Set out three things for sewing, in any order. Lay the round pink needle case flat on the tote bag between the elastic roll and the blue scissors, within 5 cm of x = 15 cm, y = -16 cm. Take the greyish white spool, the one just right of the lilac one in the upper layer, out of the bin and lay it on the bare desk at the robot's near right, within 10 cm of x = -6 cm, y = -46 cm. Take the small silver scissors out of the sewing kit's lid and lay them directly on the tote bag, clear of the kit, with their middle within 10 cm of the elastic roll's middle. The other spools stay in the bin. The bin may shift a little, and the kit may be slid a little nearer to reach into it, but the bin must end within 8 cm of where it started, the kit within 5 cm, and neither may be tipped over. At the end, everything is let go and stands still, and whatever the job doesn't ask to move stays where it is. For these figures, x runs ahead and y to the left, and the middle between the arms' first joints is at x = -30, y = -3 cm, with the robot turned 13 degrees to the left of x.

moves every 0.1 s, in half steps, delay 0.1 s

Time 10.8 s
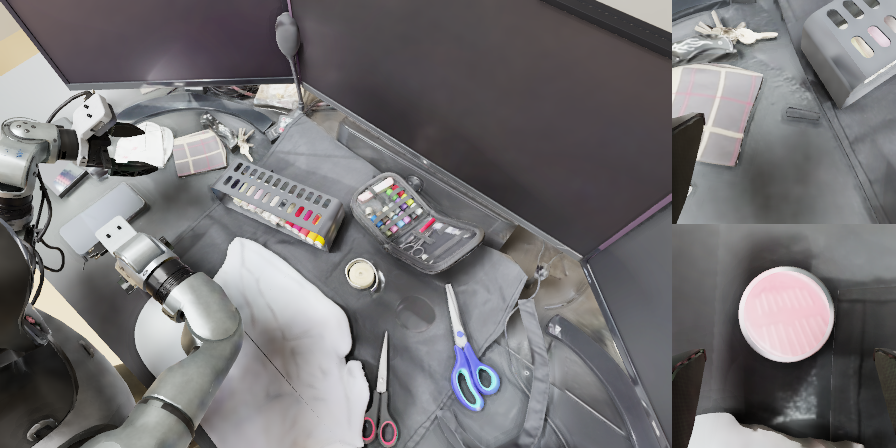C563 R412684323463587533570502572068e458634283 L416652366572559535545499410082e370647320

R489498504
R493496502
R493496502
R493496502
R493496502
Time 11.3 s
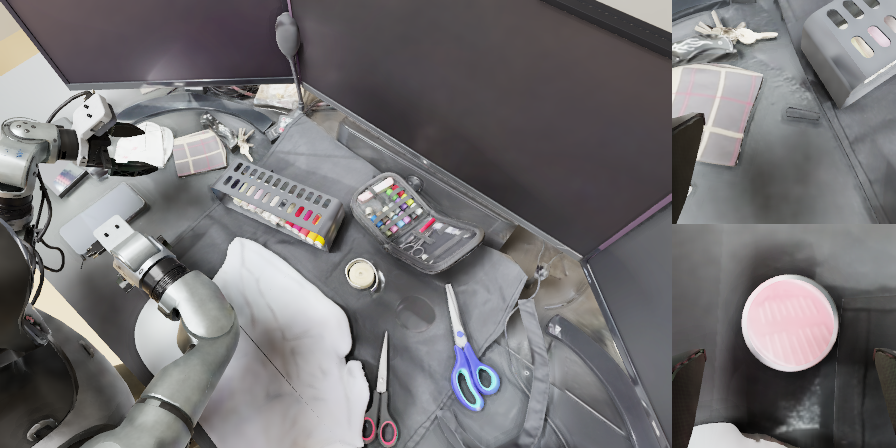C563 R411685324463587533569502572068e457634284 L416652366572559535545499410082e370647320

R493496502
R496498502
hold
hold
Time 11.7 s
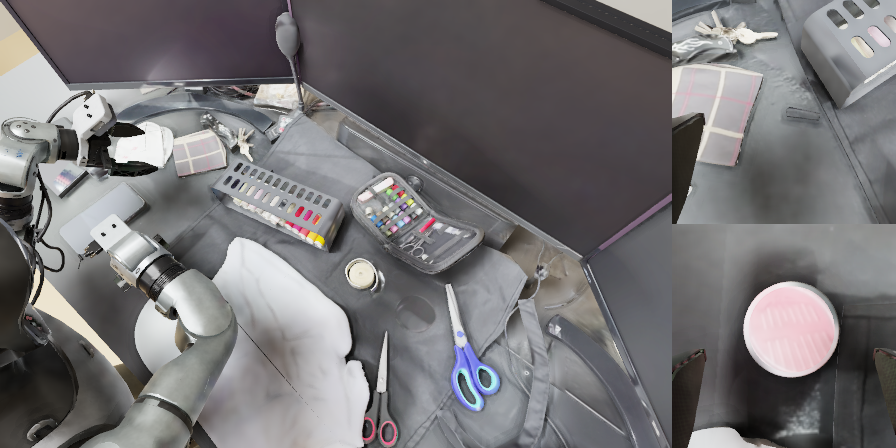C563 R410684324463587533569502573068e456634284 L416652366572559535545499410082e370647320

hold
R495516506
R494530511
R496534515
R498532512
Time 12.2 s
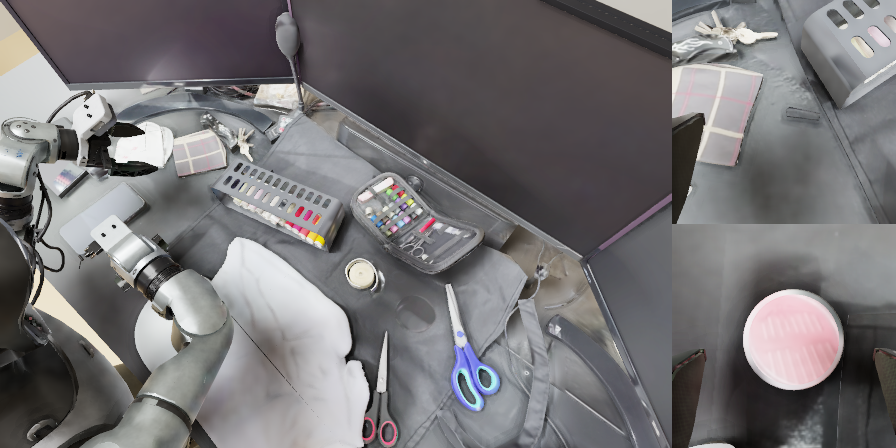C563 R409687325463587533568501573068e454634284 L416652366572559535545499410082e370647320

R499528507
R499526504
R500522503
R499520502
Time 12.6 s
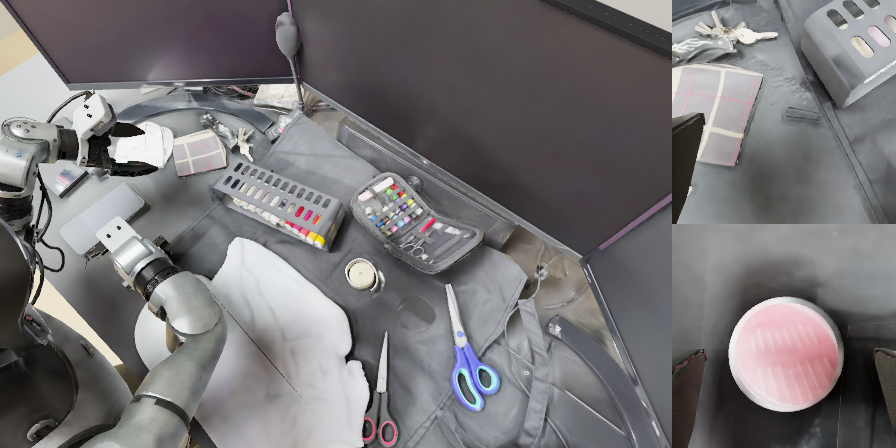C563 R408691327463587533568501573068e452635284 L416652366572559535545499410082e370647320

R499520502
R497520500
R500516500
R501510498498500499495
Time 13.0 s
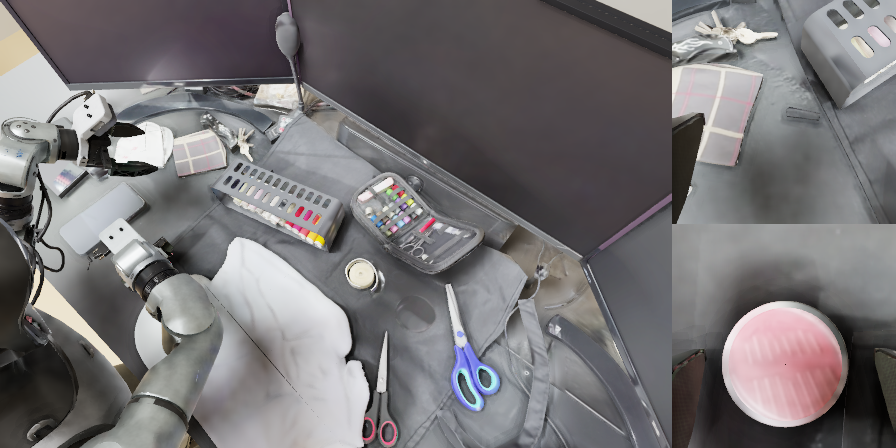C563 R408694328463587534568501573068e450636284 L416652366572559535545499410082e370647320

R500506497498500499495
R498504496499500502490
R500504497500500500490
R500504497500500500490
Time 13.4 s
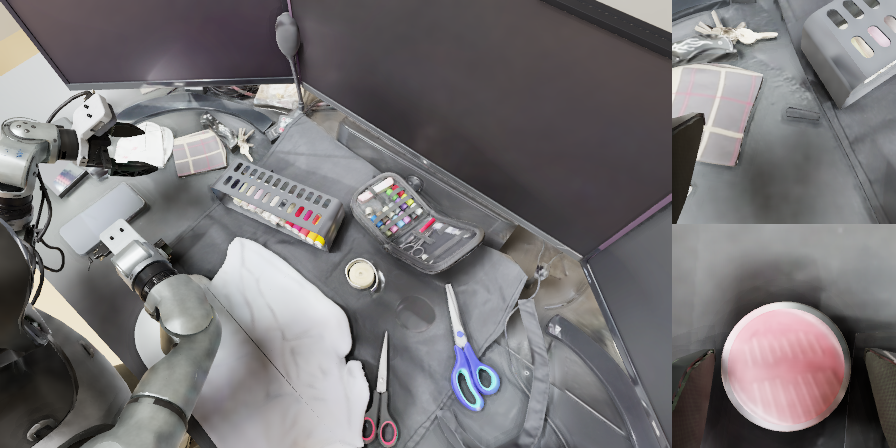C563 R408694328463587533568501573058e450636284 L416652366572559535545499410082e370647320

R503504497498500499490
R503502497497500500490
R501502498498500499495
R501502498500500500495
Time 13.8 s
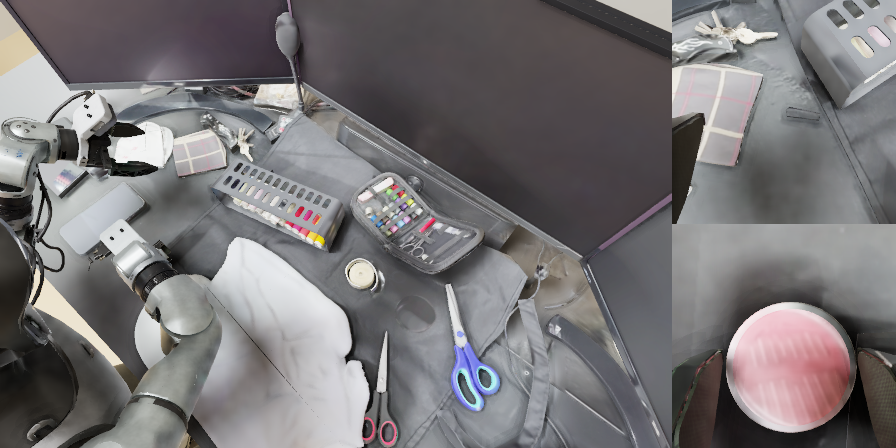C563 R408695328463587533568501573054e450636284 L416652366572559535545499410082e370647320

R503502500500500500495
R500502497500500500505
hold
hold
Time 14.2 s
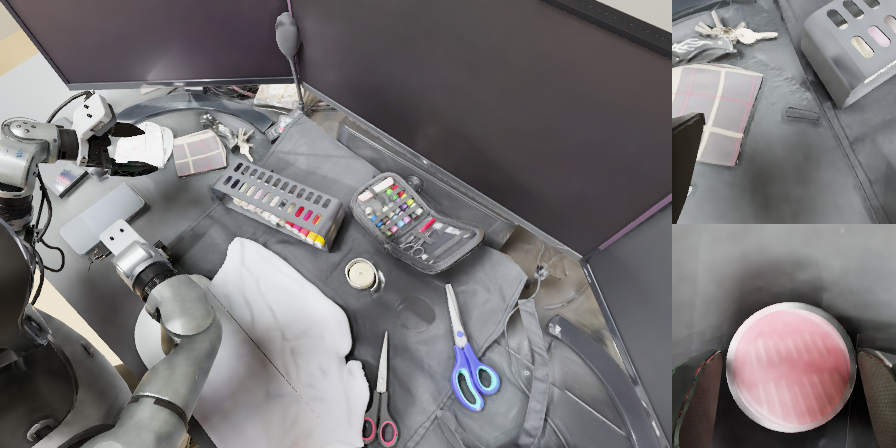C563 R408695328463586534568501573054e450636284 L416652366572559535545499410082e370647320

R506480502
R513456506
R529440518502512501500
R543438532505524504500
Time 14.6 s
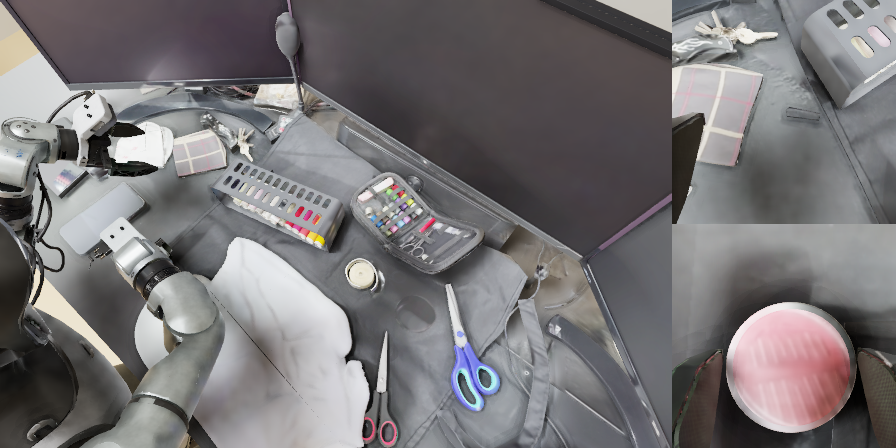C563 R411691328465587534569500573054e452635284 L416652366572559535545499410082e370647320

R549450534503530505500
R557456538506534505500
R542466531507526503500
R547470528507528503500
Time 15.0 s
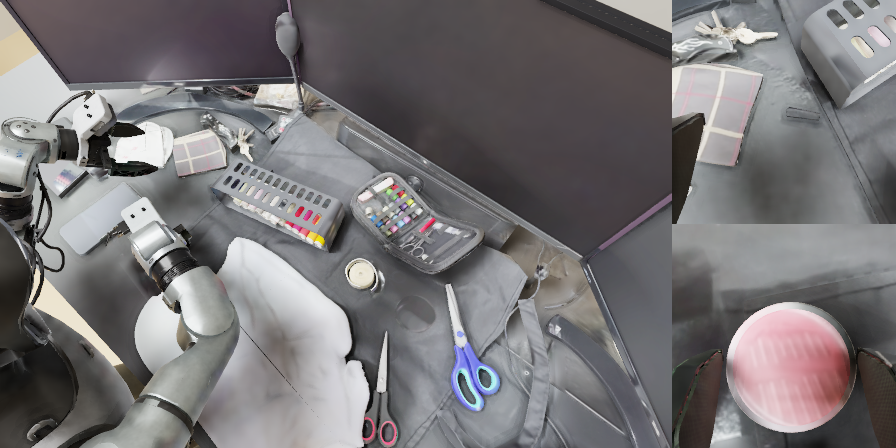C563 R421685333472587541581498559054e457633284 L416652366572559535545499410082e370647320

R557472525507532503500
R549474522506528505500
R550476517506526505500
R562478516507530503500
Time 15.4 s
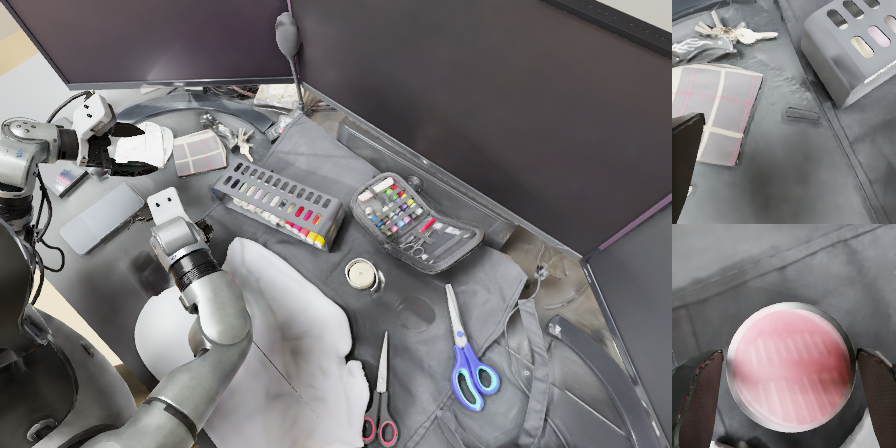C563 R431682336480585548590497543054e462633282 L416652366572559535545499410082e370647320

R560480512507528503500
R557478505507526503500
R562476499507528503500
R562476496507526503500
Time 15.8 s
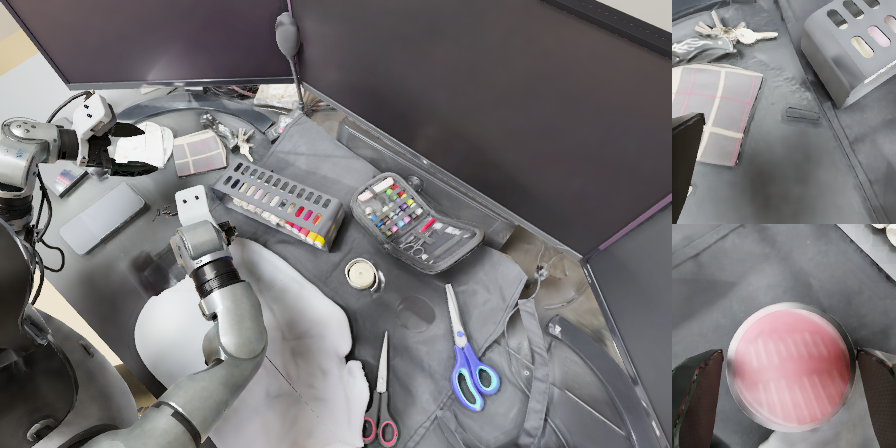C563 R443681337489584552596496526054e467635279 L416652366572559535545499410082e370647320

R560476489507524503500
R562476483509524502500e526524464
R567476477510526503500e527524460
R542474490509518502500
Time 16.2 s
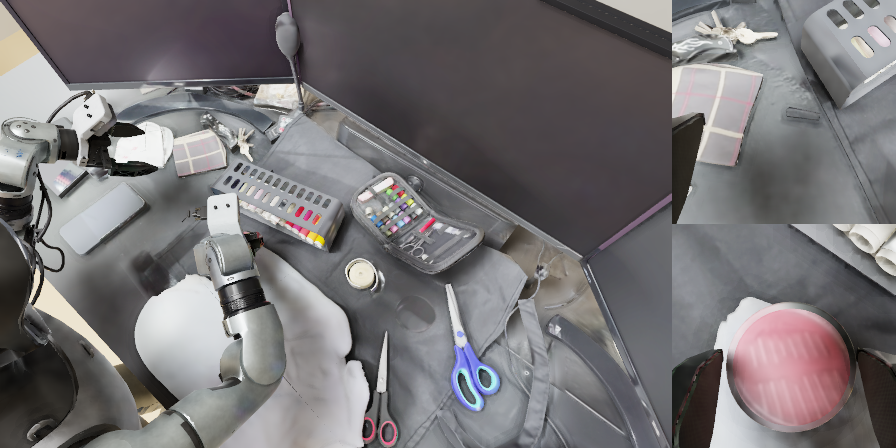C563 R456681333498584555599496510054e472639273 L416652366572559535545499410082e370647320

R546472491510518500500
R551476484509520502500
R567478474510524503500
R543478488509516502500
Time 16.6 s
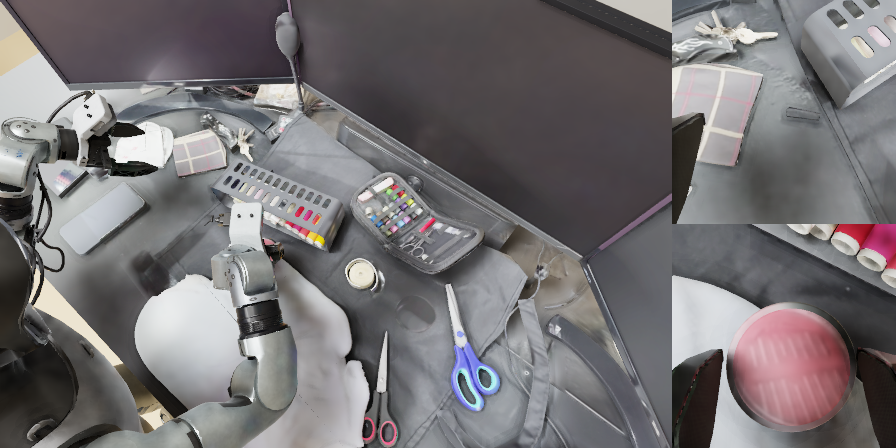C563 R466679328506582556600495496054e476642267 L416652366572559535545499410082e370647320

R541478487509514502500
R552478483509518502500
R570480474509524502500
R544480487509516502500e523490472
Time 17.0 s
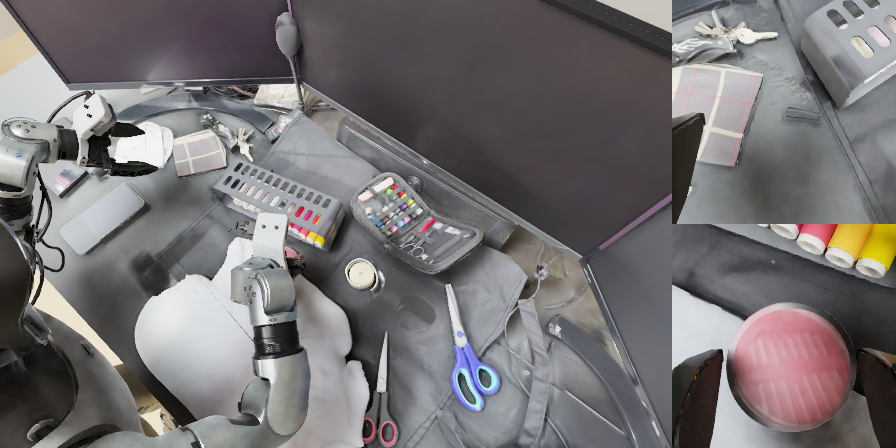C563 R476679323513581557599496484054e479643261 L416652366572559535545499410082e370647320

R544480487510516500500e521488471
R553482481510518500500
R566482476509522502500
R546480488509514502500
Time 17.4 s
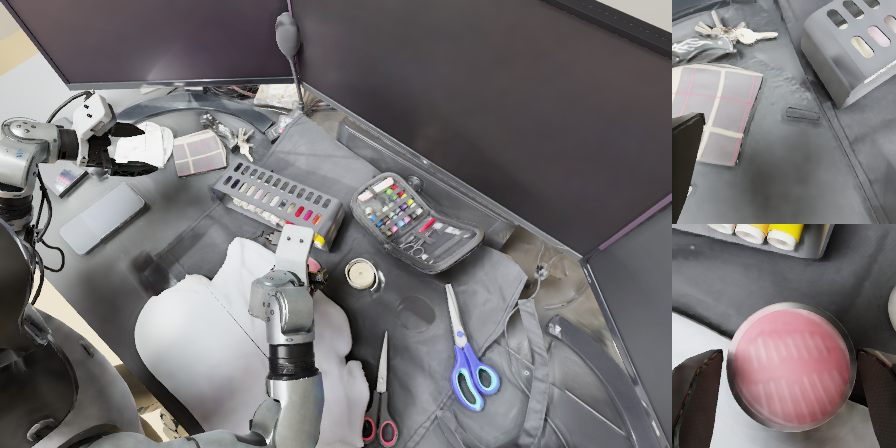C563 R486678318520581556596495473054e483642255 L416652366572559535545499410082e370647320

R546478488510516503500
R557482479510520500500
R577480472511524499500
R551480487511516499500
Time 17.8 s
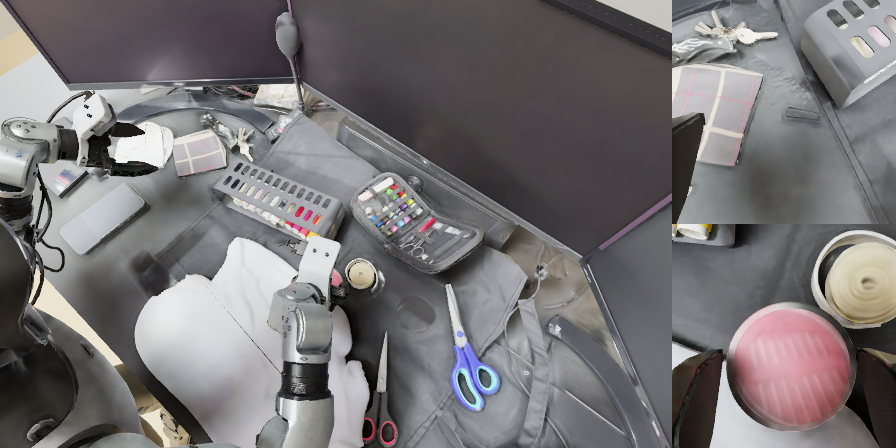C563 R495678312525580554593497462054e485641249 L416652366572559535545499410082e370647320

R554478487510518498500
R565482480508520499500
R582482471508526499500
R559482483510518498500
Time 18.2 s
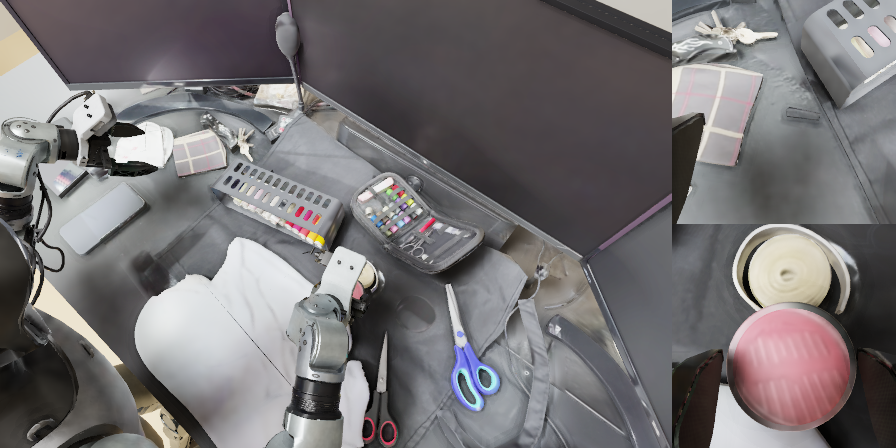C563 R504678308530579553588498453054e486639245 L416652366572559535545499410082e370647320

R561486488510518498500
R571488485510522498500
R590490477508526496500
R592490479508526496500
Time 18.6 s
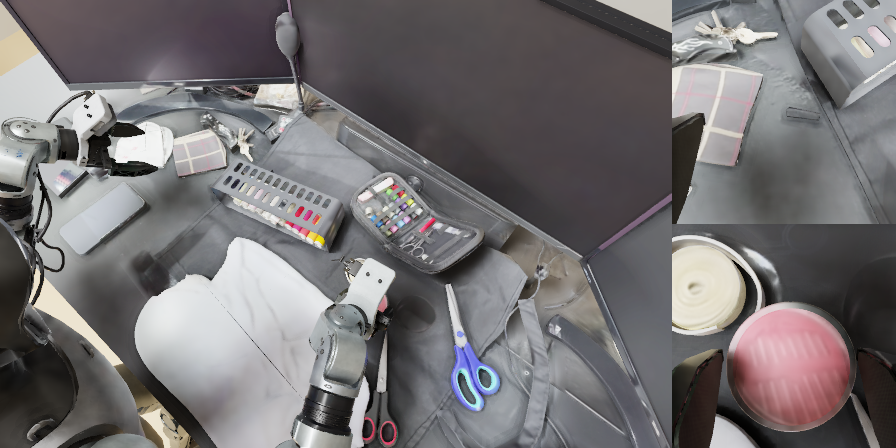C563 R514678304536578551582500443054e487638242 L416652366572559535545499410082e370647320

R589492482508526496500
R573490489508520496500
R560498492507516495500
R549502496507512495500
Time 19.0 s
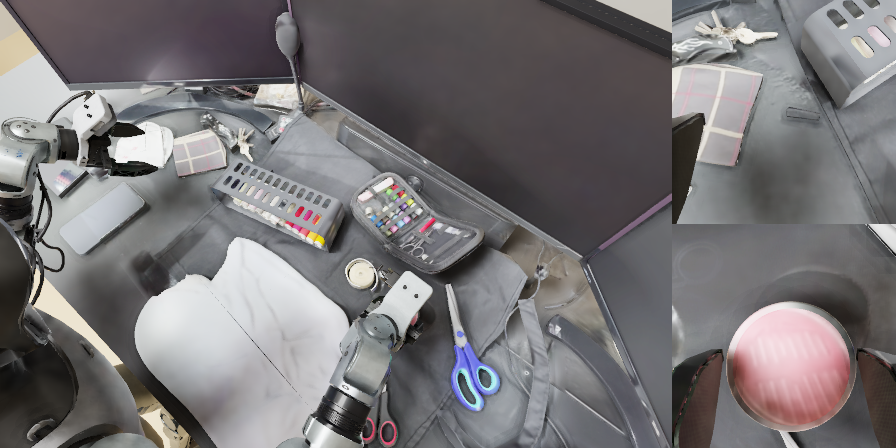C563 R526680300542578547574501433054e488636243 L416652366572559535545499410082e370647320

R540498498505510494500
R523502503505504494500
R515504507507502495500
R511504509507502495500
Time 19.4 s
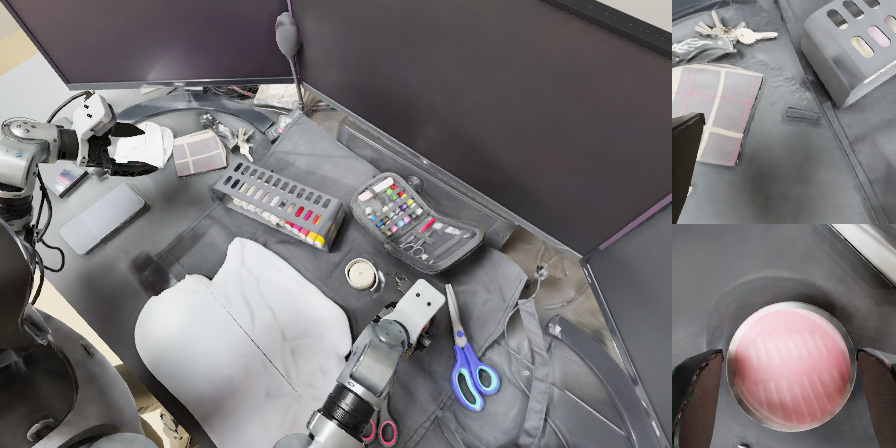C563 R531684299544577546571501430054e488636244 L416652366572559535545499410082e370647320

R511502506504502495500
R511500506
R509500505
R509500505
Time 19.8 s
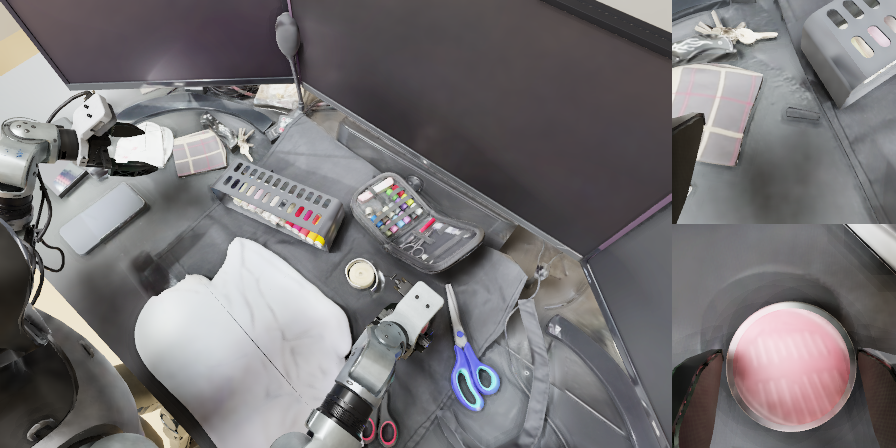C563 R531687299545577546571501430054e487638245 L416652366572559535545499410082e370647320

R509500505
R511500506
R509496505
R508494506
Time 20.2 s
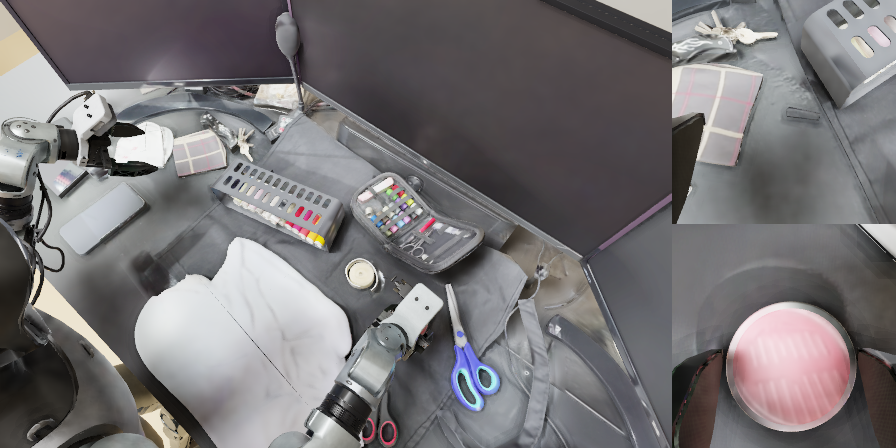C563 R531688299544577547571501430054e487638245 L416652366572559535545499410082e370647320

R506492505
R506492505
R506492505
R506492505
R506492505
R506492505
R506492505
R506492505
R506492505
R506492505
R506492505
R506492505503502497514
R506492505503502497512
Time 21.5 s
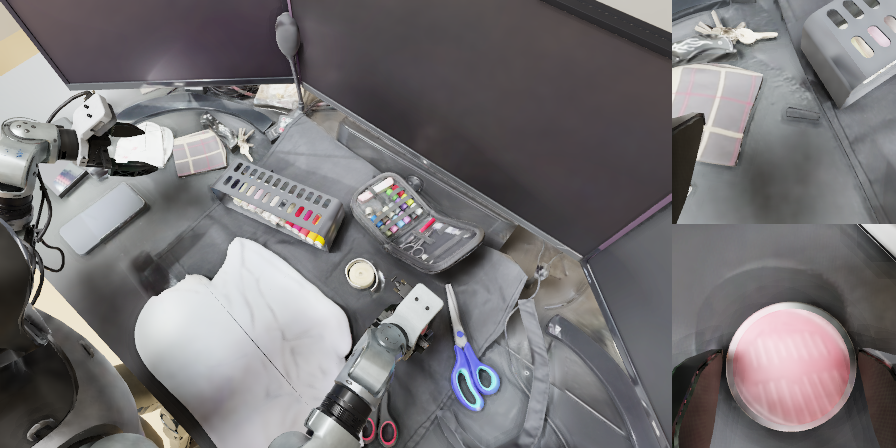C563 R531688299545576547571501430056e487638245 L416652366572559535545499410082e370647320

R506492505503500497507
R506490505
R505492504
R503492503
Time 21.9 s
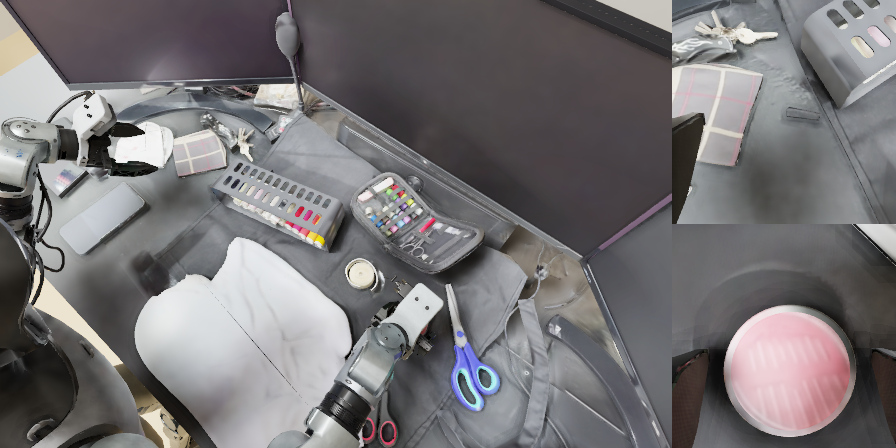C563 R531689299545576547571501429065e487638245 L416652366572559535545499410082e370647320

R497470497
R489450494
R480442499513506506495
R474450507521514512495
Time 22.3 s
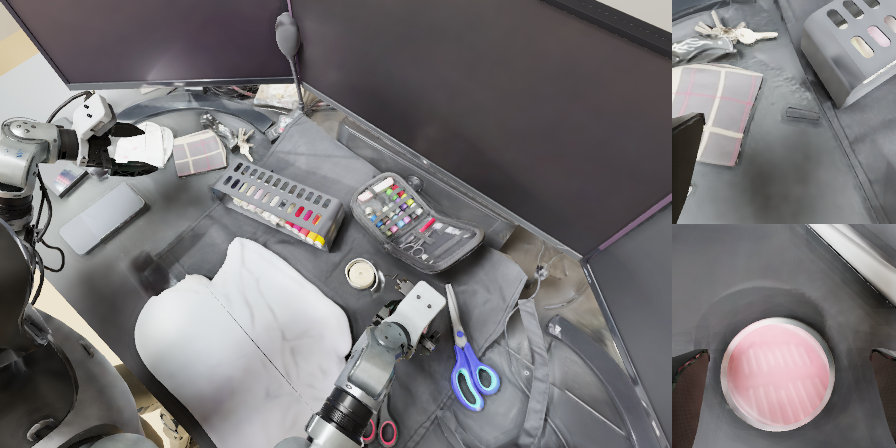C563 R532683298548574547570499429064e488638243 L416652366572559535545499410082e370647320

R478458515530520514490
R484464520534522515490
R483472525539522516490
R487470526540524514490
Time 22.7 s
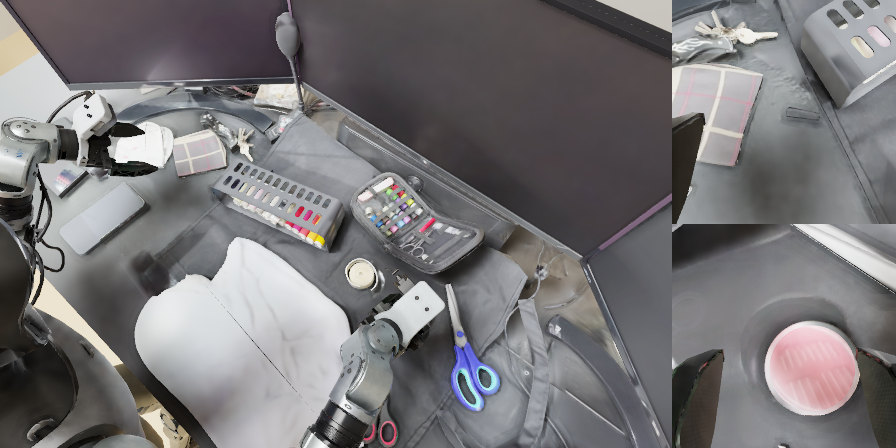C563 R528677300549570552561515422052e486640240 L416652366572559535545499410082e370647320

R488470524538526513490
R490470522538526513494
R490470522537524514500
R491470521537524514500
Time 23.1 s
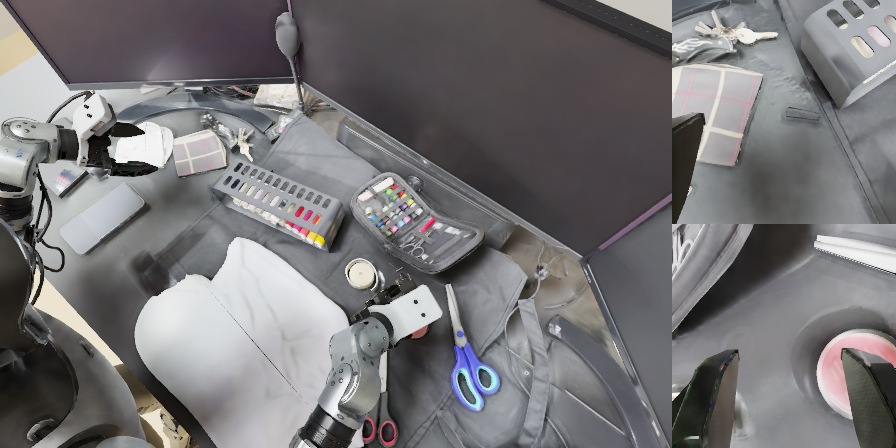C563 R526673305553562558546537419041e483645239 L416652366572559535545499410082e370647320

R489472520537524514500
R488474518537524512500
R489474520537526512500
R491472518537526512500
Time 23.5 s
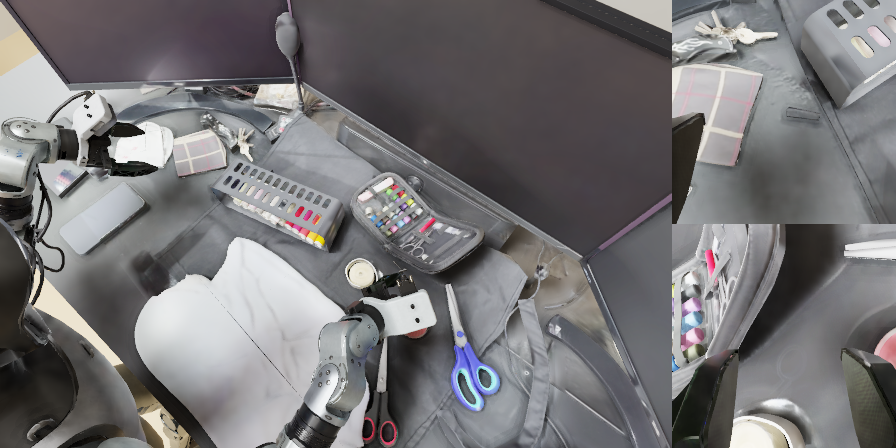C563 R524669309557553563530557424041e478651241 L416652366572559535545499410082e370647320

R492474517536526513500
R492474514534524512500
R494484508521516506500
R496492502509508502500
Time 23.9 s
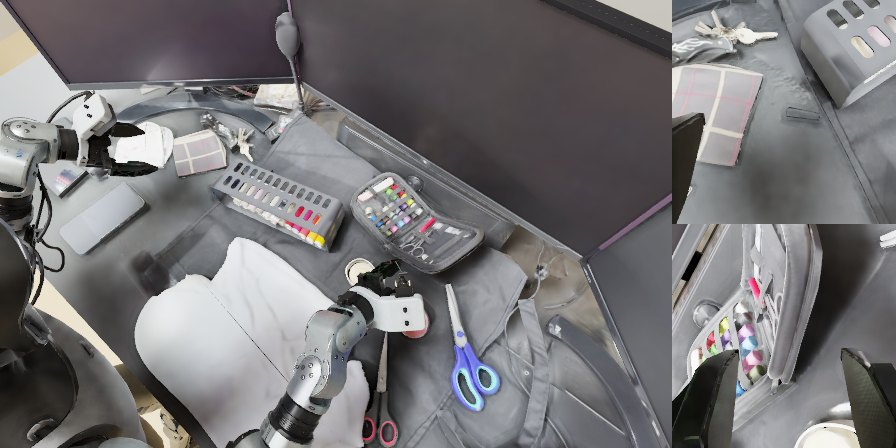C563 R522665313562545564514574434041e473655244 L416652366572559535545499410082e370647320

hold
R493502502
R493502502
R493502502
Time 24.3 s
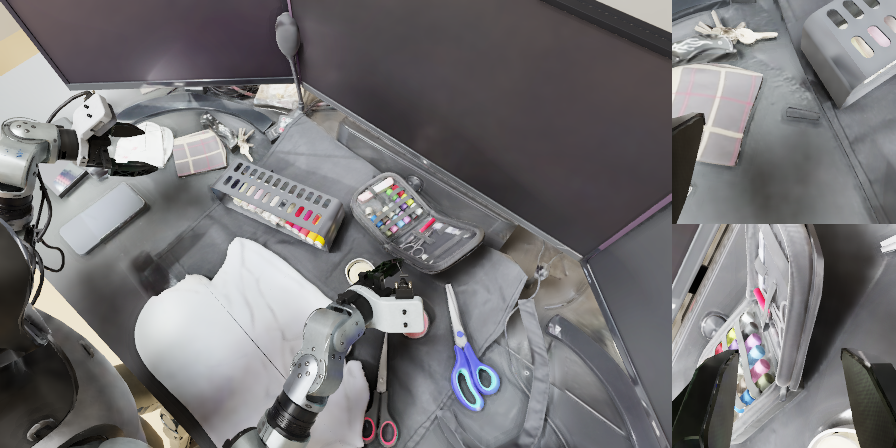C563 R523664313564544563512575435041e472655245 L416652366572559535545499410082e370647320

R495500503
R495500503
R496502502
hold
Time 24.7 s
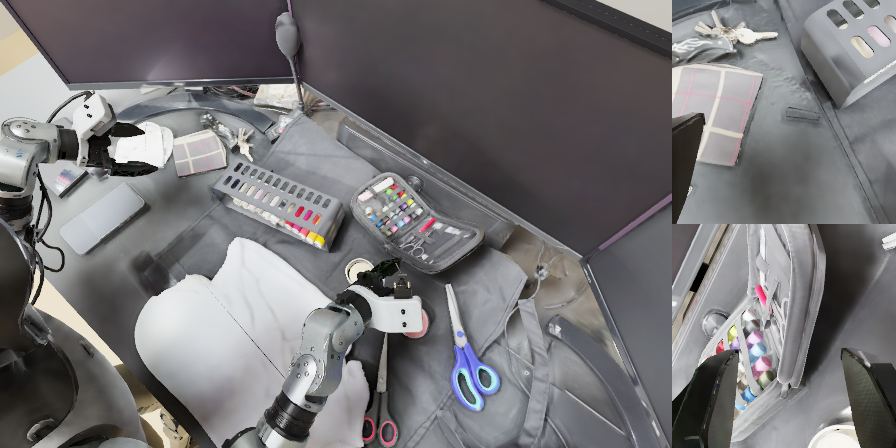C563 R522664313564544563512576436041e472656245 L416652366572559535545499410082e370647320

hold
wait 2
R514512508
R526524516
R523524513
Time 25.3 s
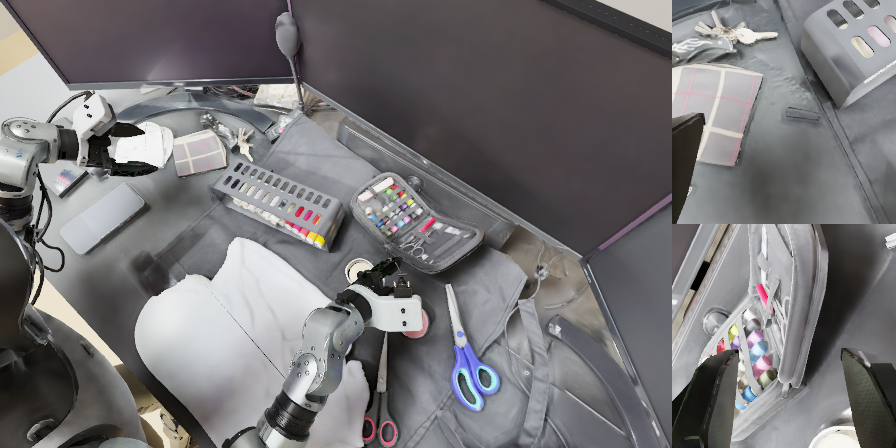C563 R523665314563544564513576436041e472655245 L416652366572559535545499410082e370647320

R523520513
R522516518
R520512516
R517512514
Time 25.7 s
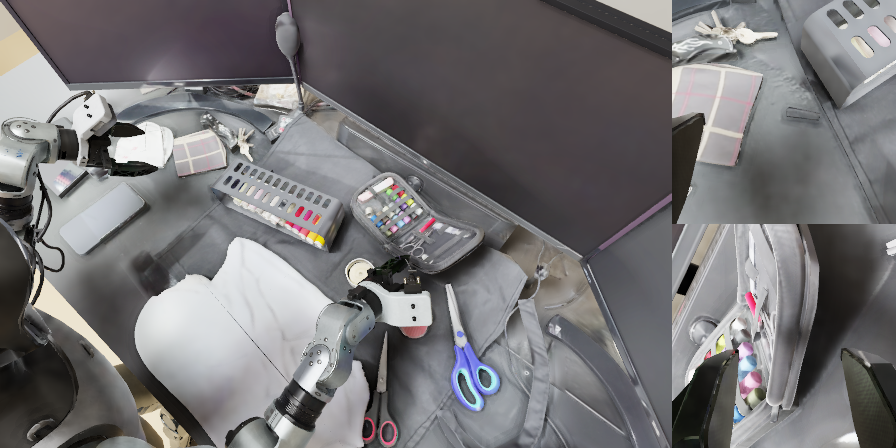C563 R527669317563544564512575435041e474654248 L416652366572559535545499410082e370647320

R516508513
R514506514
R513504513
R513504513
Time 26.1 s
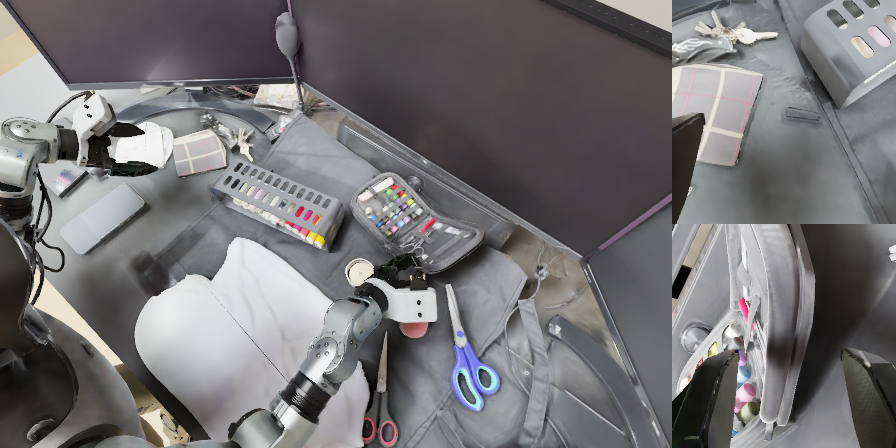C563 R529671319563544563512575435041e475653251 L416652366572559535545499410082e370647320

R513504513
R511502512
R507500508501500498460
R503496505501498498460
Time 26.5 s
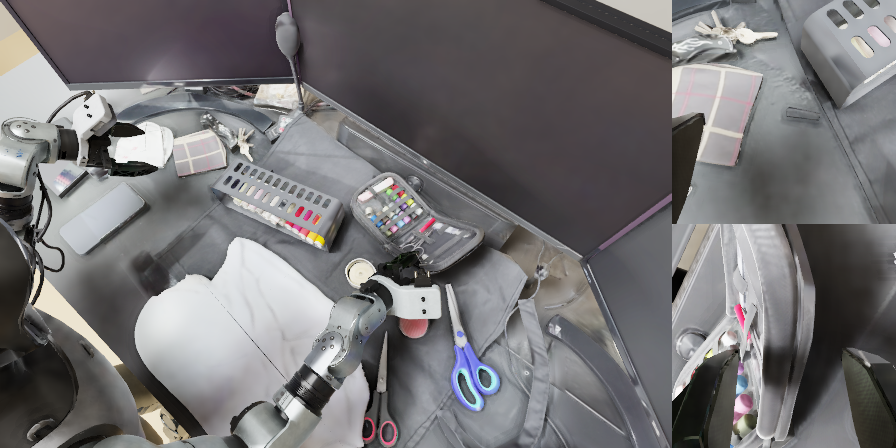C563 R531673320564545563512575435033e476651253 L416652366572559535545499410082e370647320

R503494505501498498475
R502496504500500500483
R502494504500500500483
R500496503501500498483
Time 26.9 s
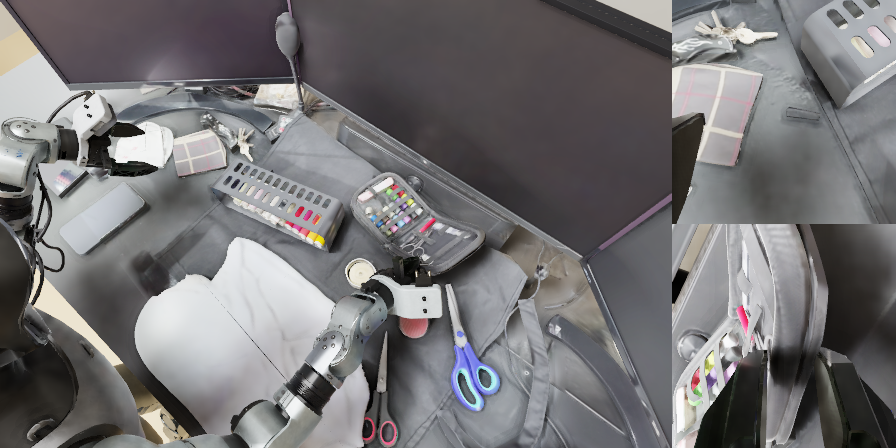C563 R531672320564544563512575436017e476651253 L416652366572559535545499410082e370647320

R500496503
R500496503
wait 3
R490498490
R480498477
R483498479
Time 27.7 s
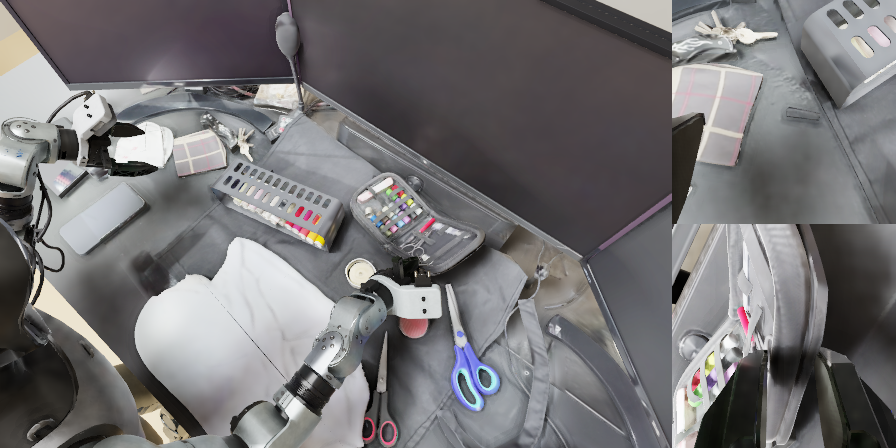C563 R531672319564543563513575436017e475652252 L416652366572559535545499410082e370647320

R485498480
R486498479
R486498476
R489498481
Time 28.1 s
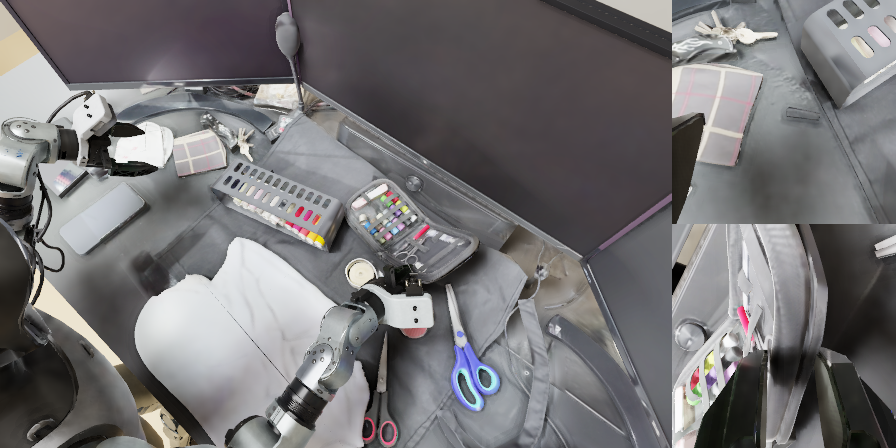C563 R528672316564543563514575435017e473654248 L416652366572559535545499410082e370647320

R490498484
R491500483
R489500481
R489502481
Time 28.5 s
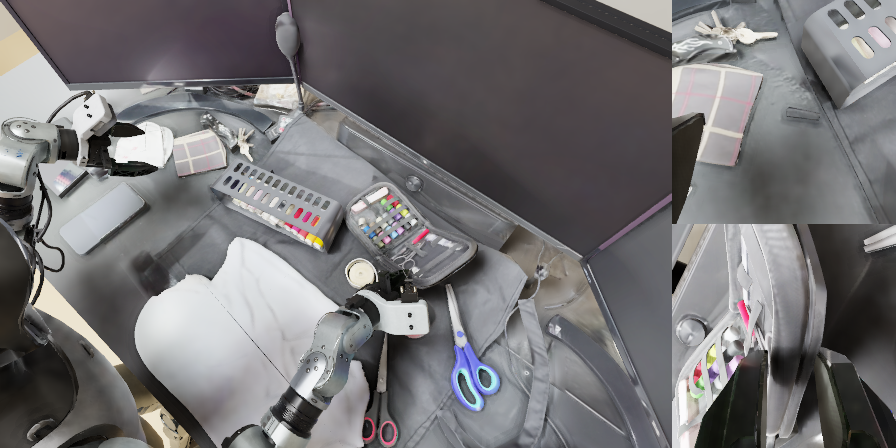C563 R526672314565543563514575436017e472656246 L416652366572559535545499410082e370647320

R494502485
R496502489
R499504492
R499504492
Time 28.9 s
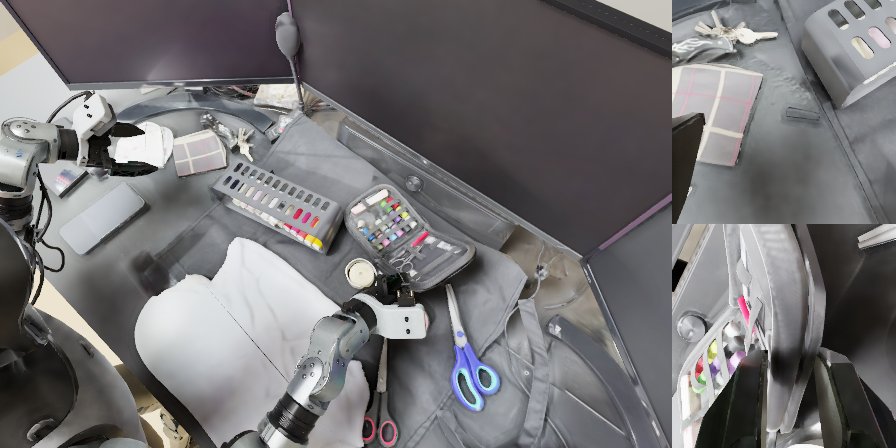C563 R525671313565542564514575436017e471656244 L416652366572559535545499410082e370647320

R501504493
R501504493
R501504493
R501504496
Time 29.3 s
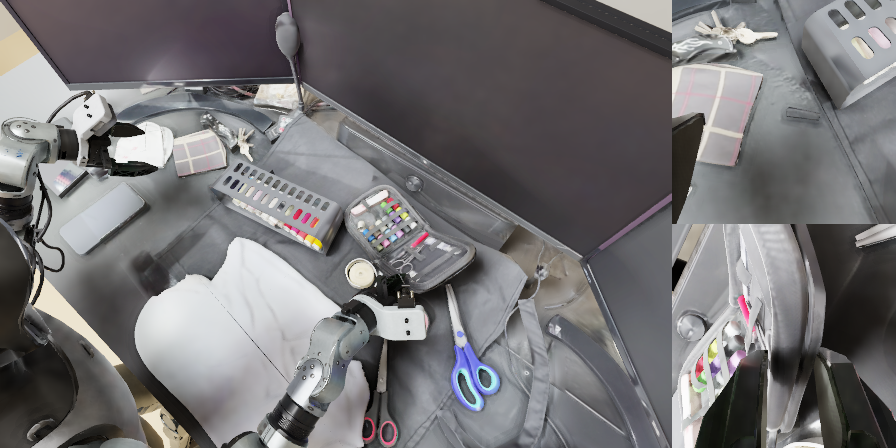C563 R525671312564543564513576436017e471656244 L416652366572559535545499410082e370647320

hold
R501502498499500502522
R501502498499500502522
R501502498499500502517
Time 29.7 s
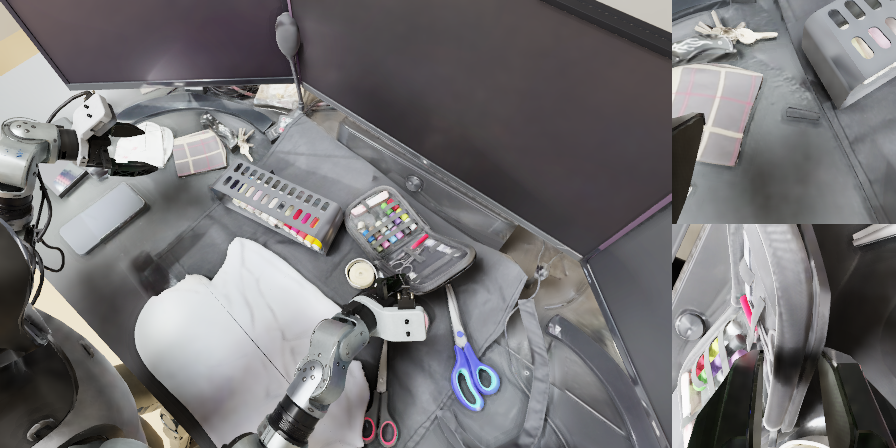C563 R525672312564543564513575436028e471656243 L416652366572559535545499410082e370647320

hold
hold
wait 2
R483486483
R465474467498500499500
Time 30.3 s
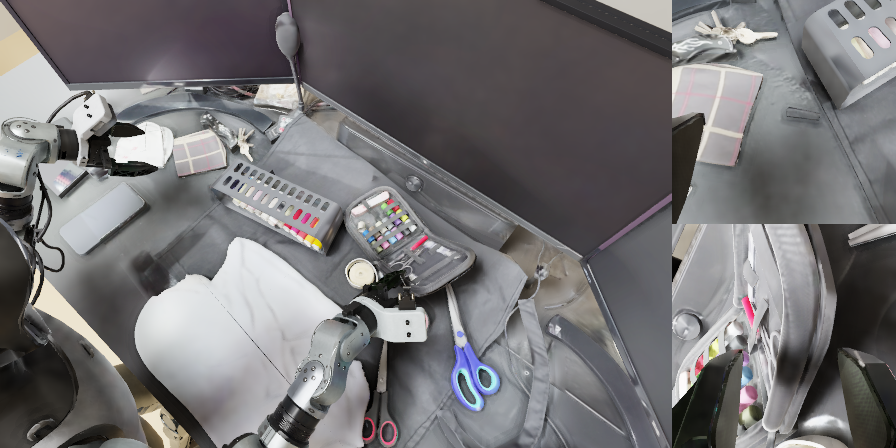C563 R524672311564544563512575435037e471656243 L416652366572559535545499410082e370647320

R462468474488492490500
R472470490475486483500
R483484505466482478500
R487492513465480480500
